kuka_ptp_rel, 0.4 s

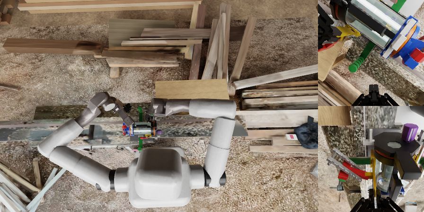R joints 113 14 -116 -98 -93 -48 -22, 345 76 265, 1 34 -94, -100 1 -1, 4. L joints -101 61 103 -107 -8 -12 -73, 391 189 263, 5 -24 -97, -56 80 -23, 0. Camera 55 -8 1349, 32 0 -95, -3 -100 -1

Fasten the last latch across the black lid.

R: PTP_REL {A1 0.36, A2 -0.67, A3 -1.53, A4 -0.08, A5 1.04, A6 1.46, A7 0.85}
R: GRIP(0.0)
